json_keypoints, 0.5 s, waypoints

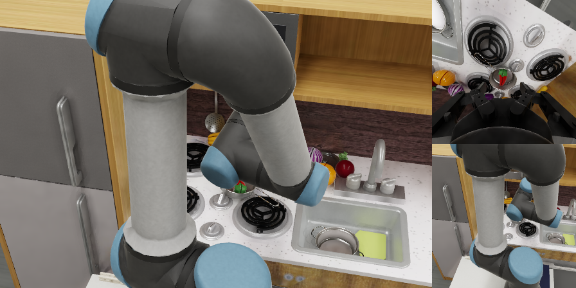R 436 60 97, 40 15 -91, -34 94 0, 82. Camera -555 -90 925, 78 17 -60, 21 -98 0
{"arm": {"points": [388.3, 42.5, 205.4, 453.3, 12.2, 96.6, 418.3, 107.8, 96.6]}}

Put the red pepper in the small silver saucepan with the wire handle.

{"arm": {"points": [383.1, 42.0, 210.0, 449.1, 10.0, 101.5, 413.5, 108.8, 101.5]}}
